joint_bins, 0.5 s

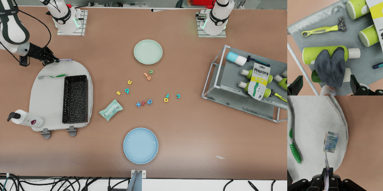R joints -10 -4 -7 -157 38 130 31, 326 -517 90, -10 52 -85, -98 -20 0, 10. L joints 2 9 27 -107 -2 114 75, 526 799 292, -1 1 -100, -72 -69 0, 89. Camera 882 21 1035, -33 0 -95, 0 100 1

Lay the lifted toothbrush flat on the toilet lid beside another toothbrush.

128 143 127 130 139 137 116 1 129 131 128 117 124 142 127 255
